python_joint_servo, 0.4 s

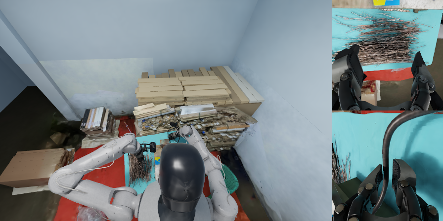R joints -19 -80 38 -49 -6 7 66, 573 27 38, 15 67 -73, 32 -73 -61, 15. L joints -78 -28 58 -128 -20 -31 -62, 295 206 205, 5 -25 -97, -98 -19 0, 76. Camera -71 46 1128, 67 1 -74, 4 -100 2
right.servo_j([-0.340, -1.402, 0.661, -0.859, -0.104, 0.121, 1.153])
right.gripper.move(0.015)
left.servo_j([-1.369, -0.493, 1.017, -2.227, -0.349, -0.549, -1.083])
left.gripper.move(0.076)

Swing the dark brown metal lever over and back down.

right.servo_j([-0.369, -1.353, 0.672, -0.985, -0.141, 0.088, 1.039])
right.gripper.move(0.000)
left.gripper.move(0.077)
